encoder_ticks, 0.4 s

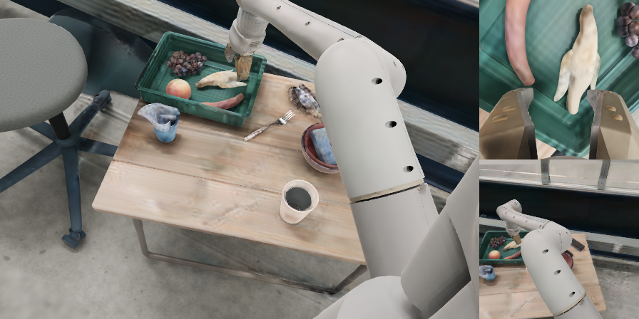R joints 30 65 33 31 -27 79 -80, 777 237 105, 10 15 -98, 79 60 17, 75. Camera -64 182 859, 57 -1 -82, 16 -98 12
2387,2787,2422,2399,1736,2942,1142,75

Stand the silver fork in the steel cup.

2304,2778,2467,2419,1821,2996,1058,59
